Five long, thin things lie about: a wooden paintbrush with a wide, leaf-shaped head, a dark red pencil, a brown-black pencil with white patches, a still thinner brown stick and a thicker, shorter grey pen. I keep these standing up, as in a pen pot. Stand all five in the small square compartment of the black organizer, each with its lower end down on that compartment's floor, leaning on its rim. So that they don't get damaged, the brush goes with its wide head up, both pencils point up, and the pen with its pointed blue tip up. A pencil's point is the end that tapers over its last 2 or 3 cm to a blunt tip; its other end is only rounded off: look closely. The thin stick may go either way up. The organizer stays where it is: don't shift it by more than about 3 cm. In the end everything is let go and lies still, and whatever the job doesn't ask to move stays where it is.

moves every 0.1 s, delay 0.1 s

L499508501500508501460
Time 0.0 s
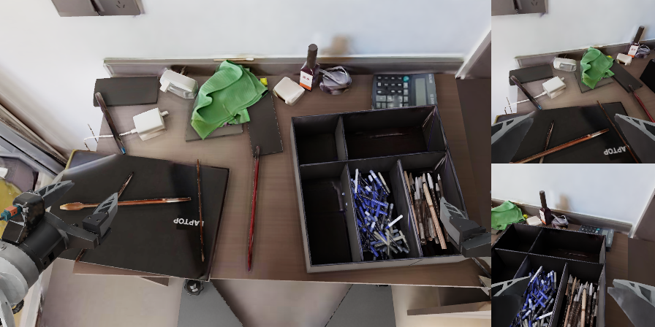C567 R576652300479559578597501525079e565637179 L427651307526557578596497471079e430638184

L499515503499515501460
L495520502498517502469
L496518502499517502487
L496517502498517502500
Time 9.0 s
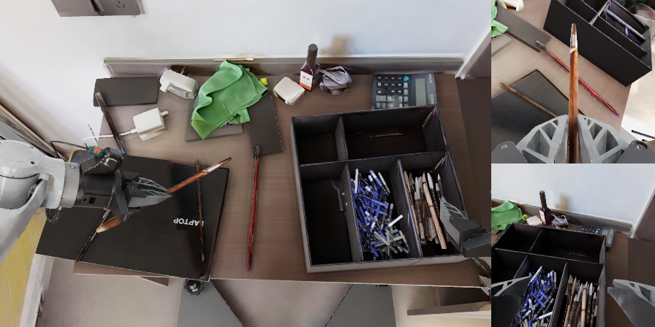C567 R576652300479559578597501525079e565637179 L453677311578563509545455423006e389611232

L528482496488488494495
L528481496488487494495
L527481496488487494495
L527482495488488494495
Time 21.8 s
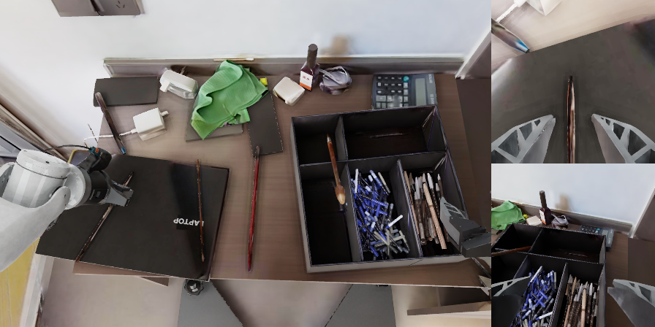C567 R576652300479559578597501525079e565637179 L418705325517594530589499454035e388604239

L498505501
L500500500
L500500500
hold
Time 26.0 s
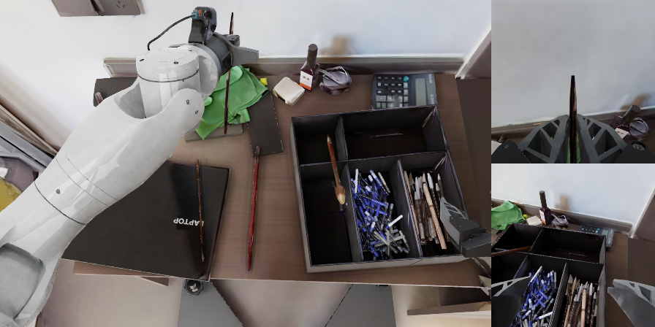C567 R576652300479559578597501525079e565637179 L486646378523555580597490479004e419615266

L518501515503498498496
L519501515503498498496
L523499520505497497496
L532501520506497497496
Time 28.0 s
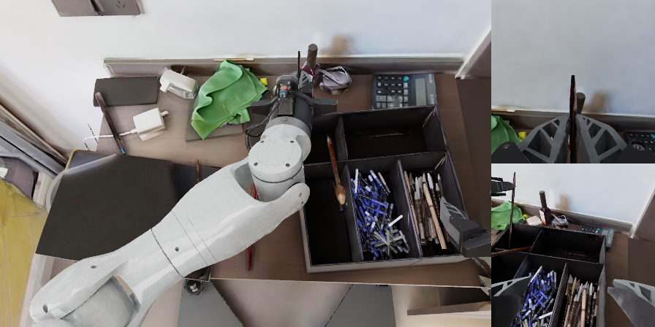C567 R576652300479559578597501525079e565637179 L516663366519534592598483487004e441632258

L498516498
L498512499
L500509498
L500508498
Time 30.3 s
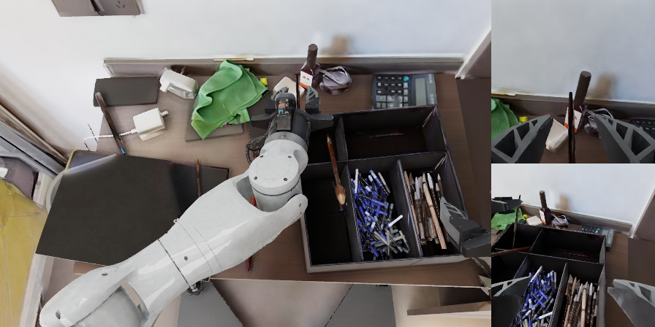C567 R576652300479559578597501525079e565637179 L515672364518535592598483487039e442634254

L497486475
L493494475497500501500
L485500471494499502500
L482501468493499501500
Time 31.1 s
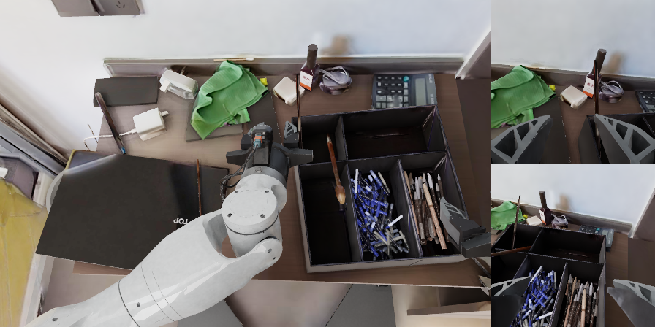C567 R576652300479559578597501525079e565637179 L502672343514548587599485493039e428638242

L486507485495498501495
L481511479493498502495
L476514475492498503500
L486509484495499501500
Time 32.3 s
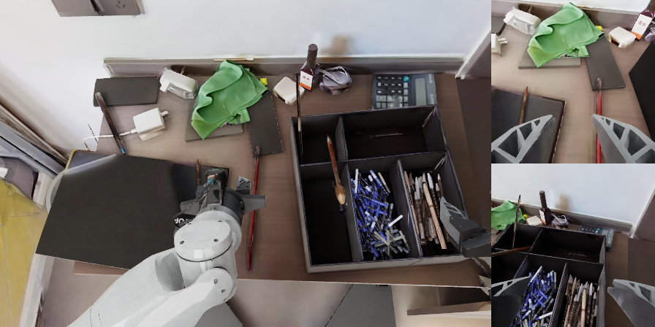C567 R576652300479559578597501525079e565637179 L479685320502571570600494504035e414637227

L485508485496498501500
L480512479494498501500
L477514476493498502500
L485508484495499501500
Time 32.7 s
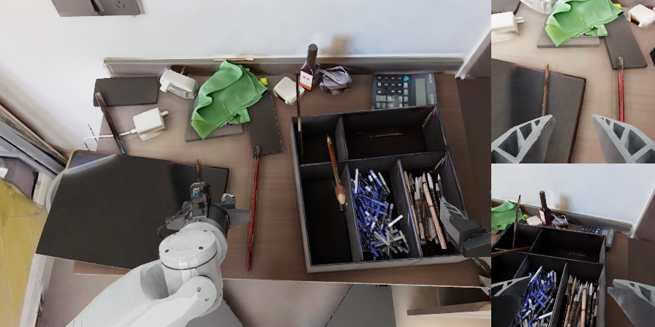C567 R576652300479559578597501525079e565637179 L471689313498577564600497507035e410635223

L490509488497499501500e497499488
L491511490498499501500e499500488
L492513489497500500500
L491510492497500501500
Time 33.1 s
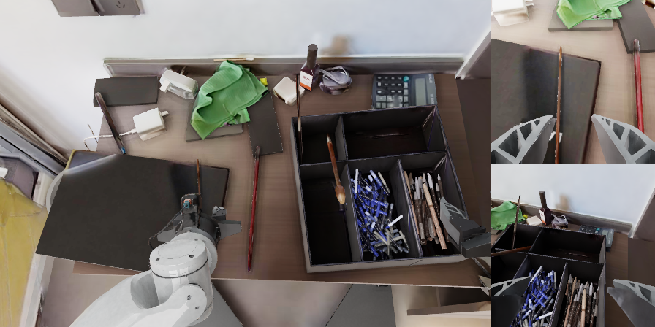C567 R576652300479559578597501525079e565637179 L467693308497579561600498508035e408634219

L492508493
L494507494
L495506495499499500500
L496505496
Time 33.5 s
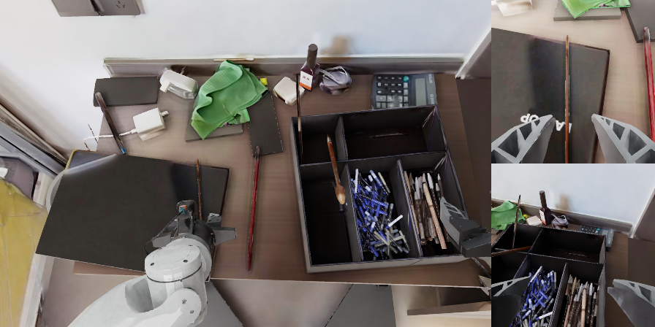C567 R576652300479559578597501525079e565637179 L464696305496581559600499508035e406633217

L496505497
L496505497499499501500
L496505497
L498503498
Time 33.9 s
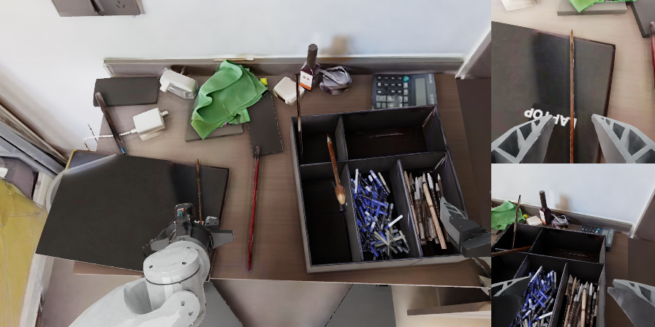C567 R576652300479559578597501525079e565637179 L463698304495581558600500509035e406633216

L498502498
L499501499
hold
hold
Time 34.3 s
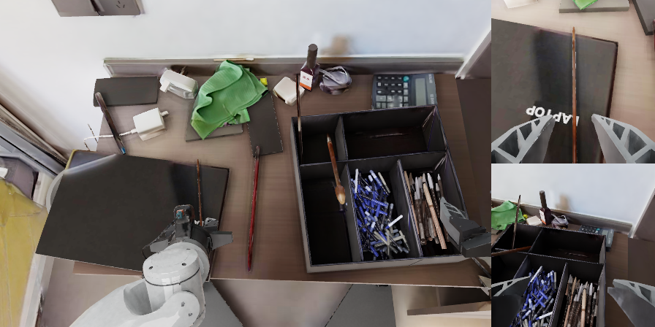C567 R576652300479559578597501525079e565637179 L462698304494581558600500509035e406633216

hold
L500503500
L501505500
L501506500
L501504500
L500504500
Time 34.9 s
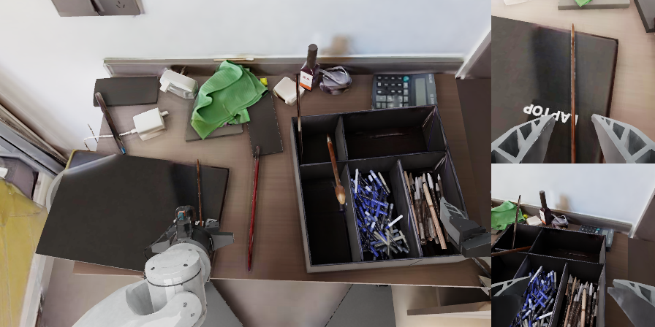C567 R576652300479559578597501525079e565637179 L463700304494581558600500509035e406633216

L500505501
L500506501
L500504501
L500504500
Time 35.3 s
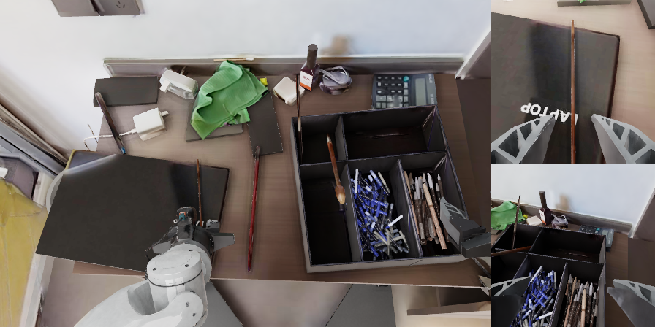C567 R576652300479559578597501525079e565637179 L463702304494581558600500509035e407633216

L500505500
L500505500
L500505500
L500505501
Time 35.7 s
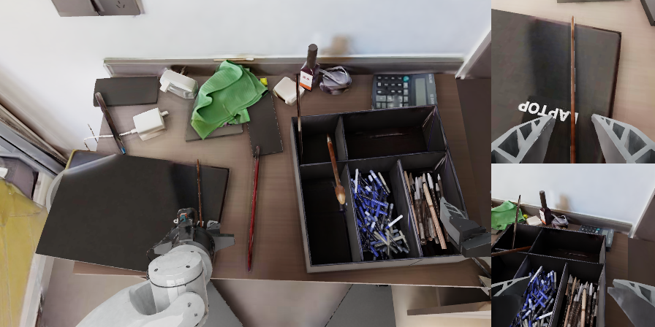C567 R576652300479559578597501525079e565637179 L463703304494581558600500509035e407634216

L500505501
L500505501
L500505500
L500505500
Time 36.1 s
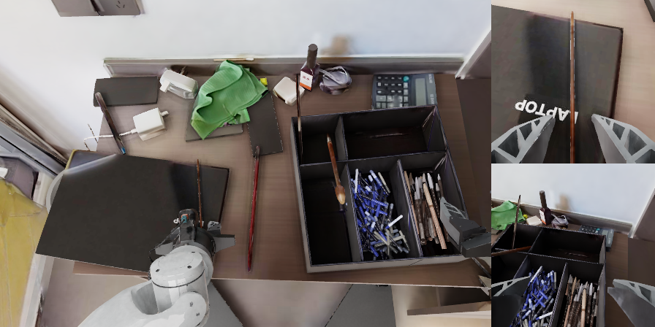C567 R576652300479559578597501525079e565637179 L463705304494581558600500509035e407634216

L500503500
L499502500
L499502499499500500465
L500500500500500500465
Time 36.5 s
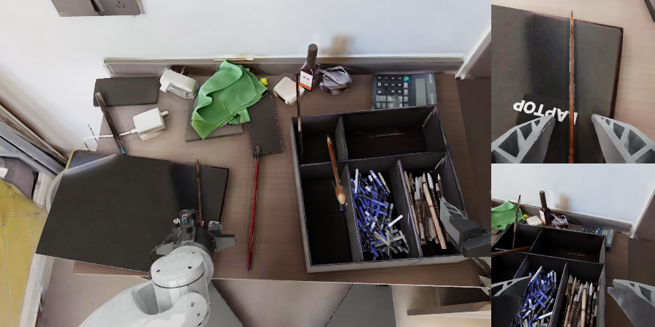C567 R576652300479559578597501525079e565637179 L463706304495581558600500509028e408634216

L500500500500500500479
hold
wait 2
L500496500
L500491500
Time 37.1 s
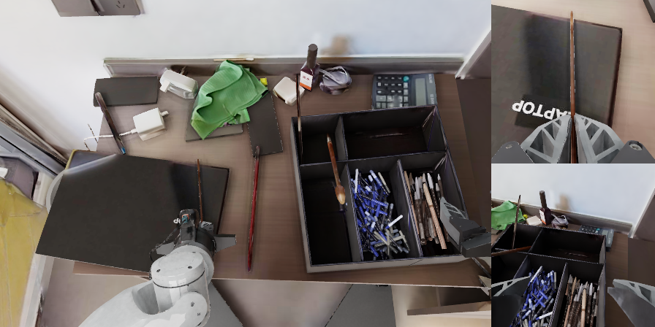C567 R576652300479559578597501525079e565637179 L463705304495581558600500509002e407634216

L500481501
L500476501
L500484501
L500494501
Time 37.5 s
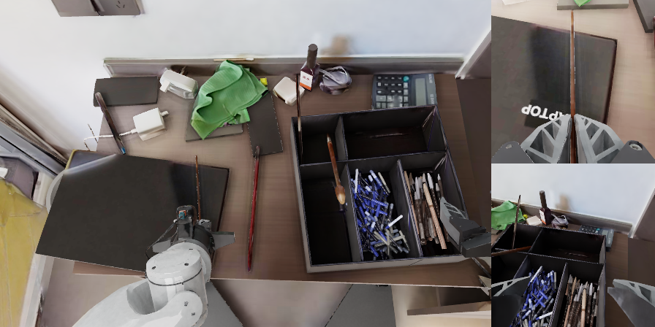C567 R576652300479559578597501525079e565637179 L463699304495581558600500509002e406633216

hold
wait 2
L515486499497497493499
L530473497494495485499
L536466500495494482499
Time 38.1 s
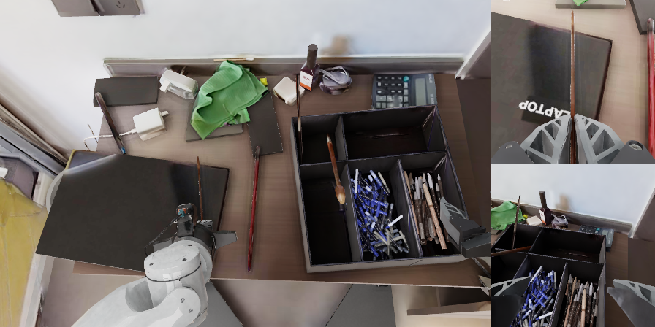C567 R576652300479559578597501525079e565637179 L467696302499584554599493512002e408634216

L530468502495493483499
L528471502495494483499
L526472502495494483499e519510498
L525474501495493483499e519510498
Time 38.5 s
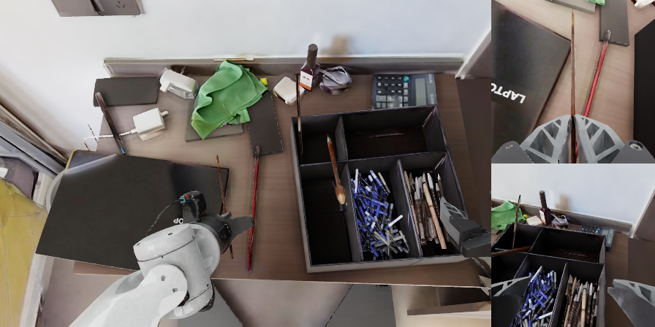C567 R576652300479559578597501525079e565637179 L480684301516587546593471523002e413638217

L525476500494493482499
L523477500494493482499
L522476501494493483499
L522477501494493483499
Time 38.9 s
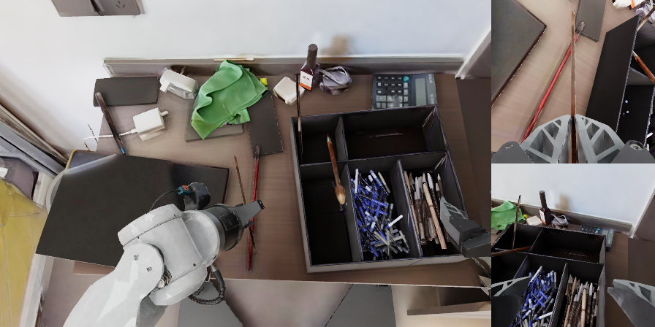C567 R576652300479559578597501525079e565637179 L491674300534586539580452535002e420641216

L523477501494493483499e504501506
L522477500494493483499e500500506
L522476501495494483499
L523477501494493483499
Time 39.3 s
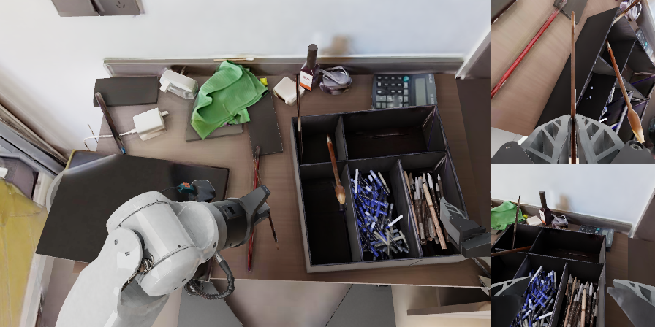C567 R576652300479559578597501525079e565637179 L500665299551579534563439548002e423642217

L523477500494493483499
L523478501494493483499e503501502
L523480502493493483499e501500503
L520487510494494484499
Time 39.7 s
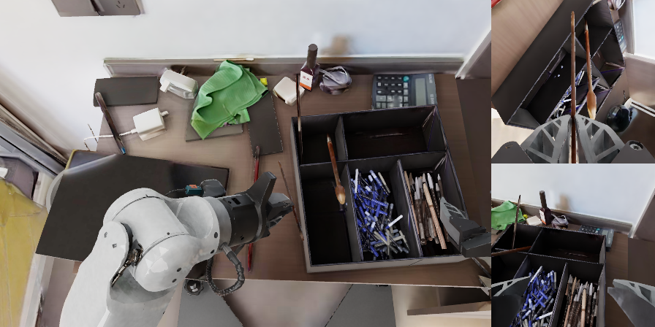C567 R576652300479559578597501525079e565637179 L510656298566567532541431560002e428644217

L520491517494494483499
L515497526493494483499
L513501533493494484499
L507503526495495490499
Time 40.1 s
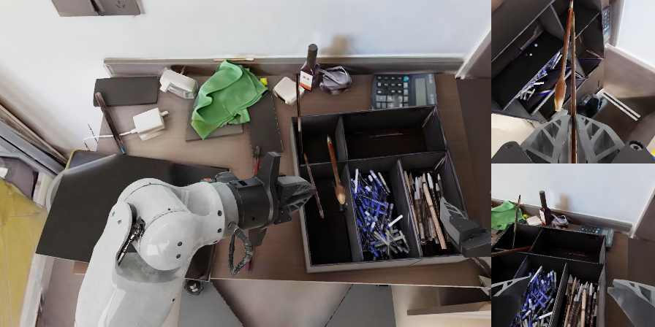C567 R576652300479559578597501525079e565637179 L519652305579553532519430569002e433645219

L507504525497496493499
L510504531497497493499
L511506534497497493499
L509517527498498496499
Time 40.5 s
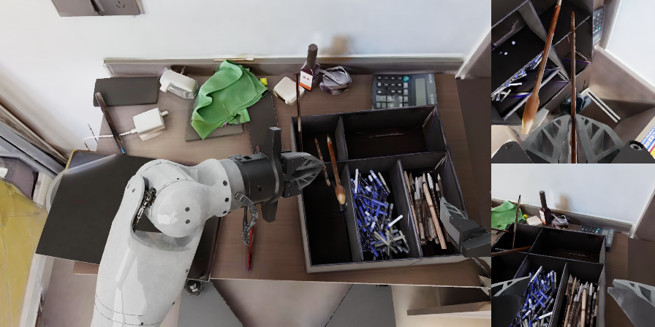C567 R576652300479559578597501525079e565637179 L523654317583545533507433574002e439646224

L507529519
L506535515
L504521508
L503520503
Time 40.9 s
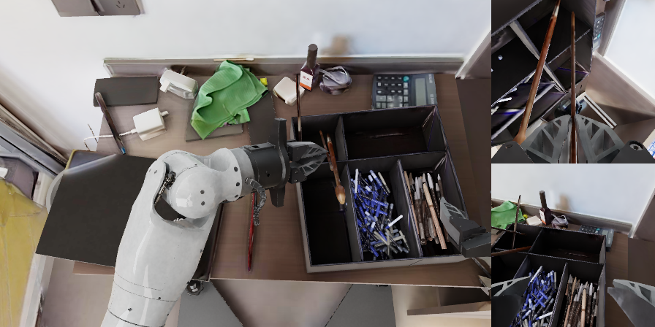C567 R576652300479559578597501525079e565637179 L526663324583544534505434575002e443645229

L503521503
L502524502
L502519502
L502514501
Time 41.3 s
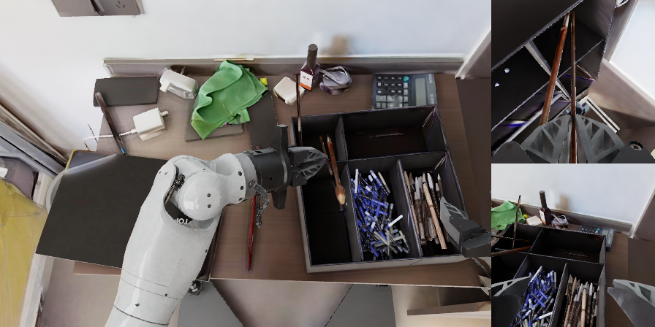C567 R576652300479559578597501525079e565637179 L526671325583544534505434575002e444645229

L502511501
L501509501
L501508501
L501507501
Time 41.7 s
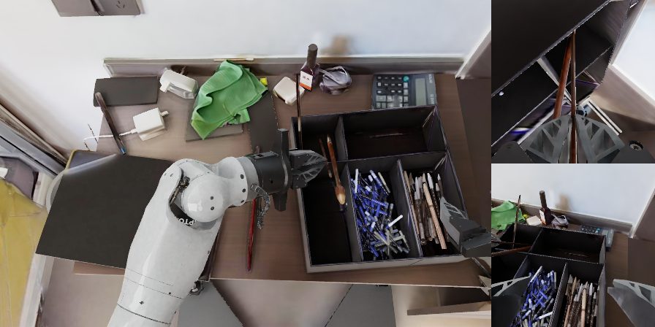C567 R576652300479559578597501525079e565637179 L527676325583544534505434575002e444645229

L502506501
L501506501
L501506501
L501505501
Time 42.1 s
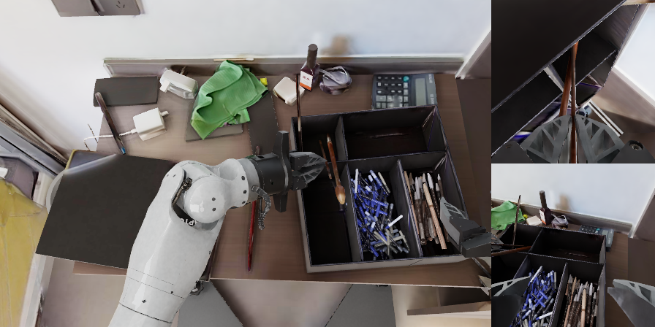C567 R576652300479559578597501525079e565637179 L527678326583544534505434575002e444645230

L501502500
hold
hold
hold
L501500500501500500540
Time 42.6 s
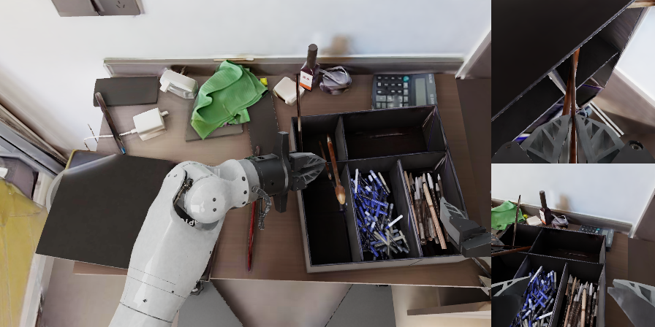C567 R576652300479559578597501525079e565637179 L527679326583544534505434575002e444645230

L501500500501500500540
L501501500500500500534
L500500500500500500515
hold
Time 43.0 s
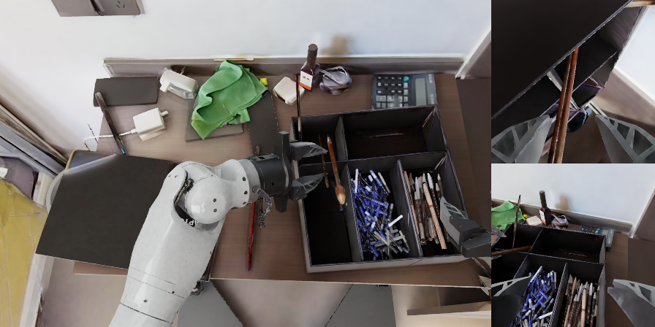C567 R576652300479559578597501525079e565637179 L527679326583544534505433574043e444645230

hold
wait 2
L486490494
L471479489
L462484494501500506500
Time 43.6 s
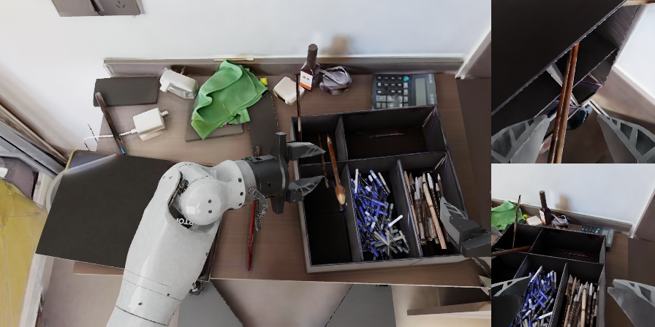C567 R576652300479559578597501525079e565637179 L524676324584544533505433574045e442645229

L462493500502501510500
L463495503503501511500
L478496503502500507500
L479500506502501507500
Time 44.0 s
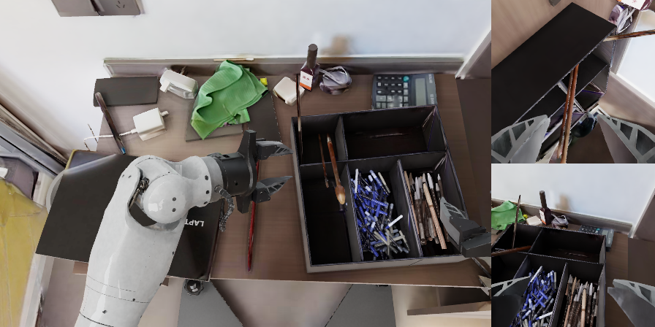C567 R576652300479559578597501525079e565637179 L510673324578553534514433572045e434644227

L471506508503502510500
L463508512503501512500
L478506508501500507500e495498504
L478505508502500508489e496498504
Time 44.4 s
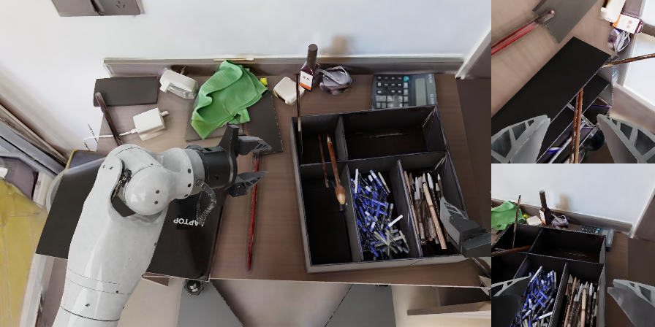C567 R576652300479559578597501525079e565637179 L499675327571561534524432570045e429642229

L471508508503501511489
L466507511503501512492
L466508511503502513500
L465508511503502514500
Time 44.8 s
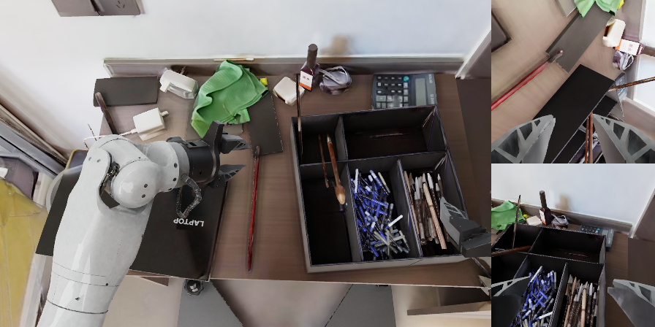C567 R576652300479559578597501525079e565637179 L488678331562570536536434566035e425641232

L470508509502501512500
L470507508502501512500
L467509509503502514500
L471507509503502512500
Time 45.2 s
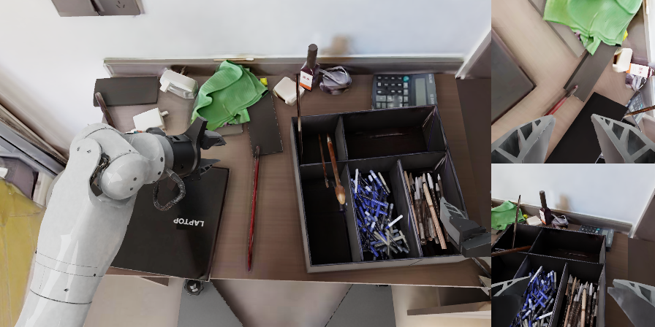C567 R576652300479559578597501525079e565637179 L474682335549578538549439562034e421638234

L472507508502501512500
L468508509503501514500
L472507508503502512500
L472507508502502512500e497497503
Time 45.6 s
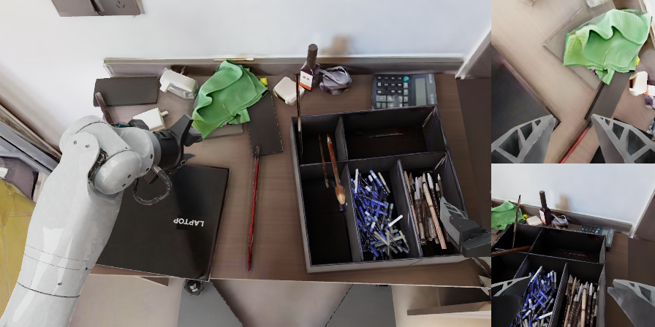C567 R576652300479559578597501525079e565637179 L462685339535584542561446558034e417636236

L468508509503501513500e498497503
L472507508503501511500
L470508508502501511500
L467509509502502513500
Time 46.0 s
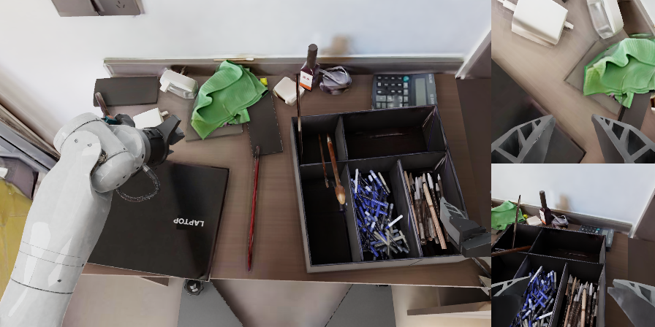C567 R576652300479559578597501525079e565637179 L450688343521587545571455554034e415634237

L469507509502501512500
L470508508502501512500
L467508509503502512500
L466509509502502512500
